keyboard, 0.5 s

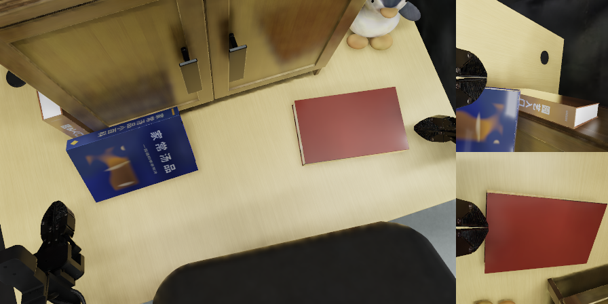R 442 881 220, -48 83 28, -14 -39 91, 0. L -335 794 32, -25 56 79, 93 -9 36, 0. Camera 969, 0 98 18, 100 0 0

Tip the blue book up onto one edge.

R> a128 r27 w17 i5 q3 j1 L> a13 f15 w25 k7 q15 l23
